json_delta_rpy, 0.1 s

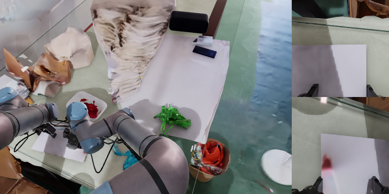R 343 387 9, -2 21 -98, -10 97 21, 87. L 336 566 9, -1 -21 -98, 0 98 -21, 87. Camera 7 -44 953, 59 17 -79, 28 -96 0

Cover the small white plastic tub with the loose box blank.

{"right": {"position": {"x": 0.1, "y": -0.7, "z": 6.2}}, "left": {"position": {"x": -0.2, "y": 0.0, "z": 6.5}}}
